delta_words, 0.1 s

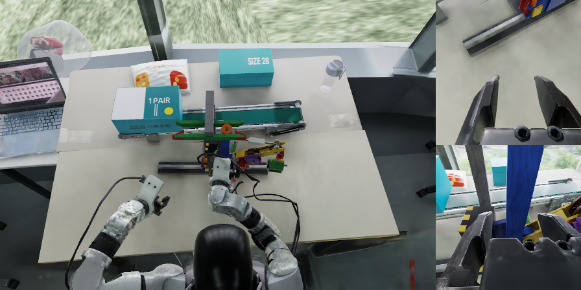R 5 898 407, 13 27 96, 99 0 -13, 49. L -184 924 289, 33 77 55, 86 1 -52, 38. Camera 1063, -1 90 45, 100 2 0

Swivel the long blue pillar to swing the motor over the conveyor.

R right 2 down 1 away 13 tipleft 1 open 1 L right 0 tipaway 0 open 1
